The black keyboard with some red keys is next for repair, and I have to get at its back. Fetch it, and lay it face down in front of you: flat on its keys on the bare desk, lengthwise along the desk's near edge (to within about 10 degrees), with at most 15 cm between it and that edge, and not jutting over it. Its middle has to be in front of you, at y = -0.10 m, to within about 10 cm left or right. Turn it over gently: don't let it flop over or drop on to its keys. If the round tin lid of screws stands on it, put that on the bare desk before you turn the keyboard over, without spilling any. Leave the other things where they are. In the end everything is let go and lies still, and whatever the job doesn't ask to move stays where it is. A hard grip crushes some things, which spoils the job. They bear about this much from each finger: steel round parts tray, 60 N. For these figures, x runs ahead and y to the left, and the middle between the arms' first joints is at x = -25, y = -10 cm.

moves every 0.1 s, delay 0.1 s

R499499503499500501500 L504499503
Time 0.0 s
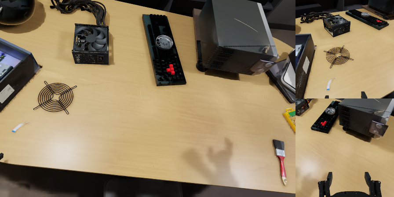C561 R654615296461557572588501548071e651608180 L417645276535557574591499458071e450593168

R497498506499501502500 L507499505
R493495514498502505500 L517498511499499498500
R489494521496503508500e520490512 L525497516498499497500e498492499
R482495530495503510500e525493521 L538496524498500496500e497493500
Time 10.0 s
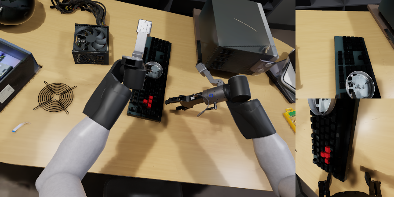C561 R556670332437578502578563500071e631631258 L522656370518574565598492481027e473623257

R506503510496498499500 L509504509501499506500e507492513
R502501504e506490510 L502503504500499503500e500494507
Re507493505 L501500502
R503500501
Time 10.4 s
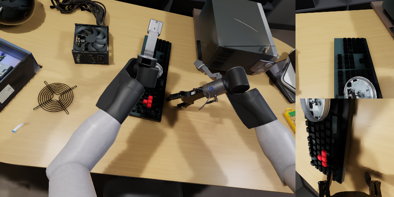C561 R558671335437578496578563498071e633625266 L525658373512574566598500483027e477621262

hold
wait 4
L500504502
L501507504
L501512507
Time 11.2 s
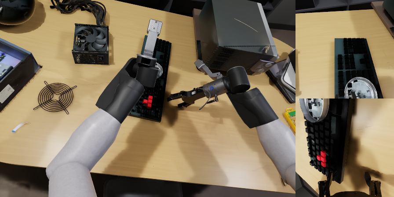C561 R558671336438578496578562499071e634624266 L525659374512574566599499483027e478621262

L502515509499500501500
L501516507
L502514506
L501513503
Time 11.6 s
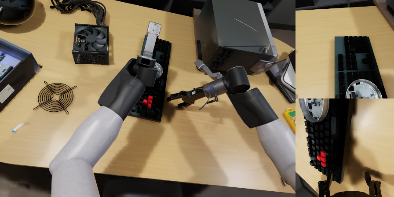C561 R558671336438578496578562499071e634624266 L525664377511575565599500483027e479620264

L501511500
L501508499
L501507499e498498501
L501505499499500500473e498498502
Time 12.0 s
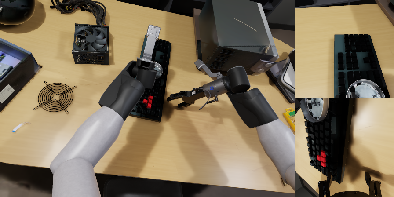C561 R558671336438578496578562499071e634624266 L526668378512575565599500483027e480620264

L498501500500500500473
L498500501500500500484
hold
hold
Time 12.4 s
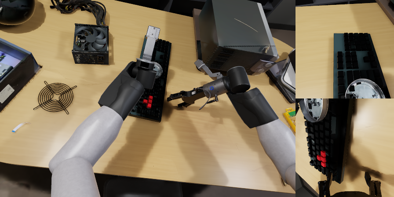C561 R558671336438578496578562499071e634624266 L526669378512575565598500483003e479619265

hold
L500496500
L500492500
L500485500
L500481501
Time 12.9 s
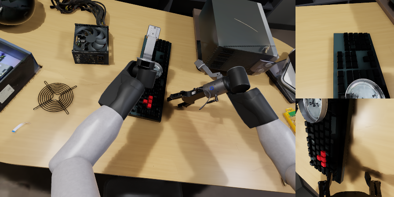C561 R558671336438578496578562499071e634624266 L526668377511576564598500482003e479619265

L500483502
L500486502
L499492501
L500495501
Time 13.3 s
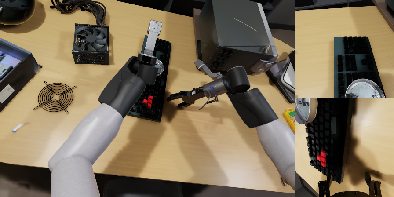C561 R558671336438578496578562499071e634624266 L526662377512575565598500482003e479619265

L499498500
hold
hold
hold
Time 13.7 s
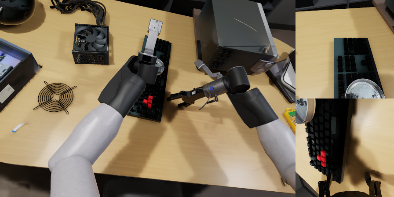C561 R558671336438578496578562499071e634624266 L526661377512575565598500483003e479619265

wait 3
L499500496
L498499492500498500498
L496498482500496500498
Re514489504 L495498473500495500498
Re517486505 L488499462500493499498
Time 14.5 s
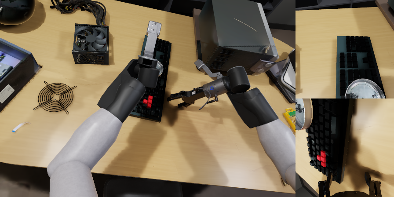C561 R558671335437578496578563498071e634624266 L524660372508575565599501487003e478622261

R505502500 L482498454500491499498
R499500500 L472500445500489499498
R498500499 L466501440500489499498e479518449
Re513487505 L455504438499488499498e473512443
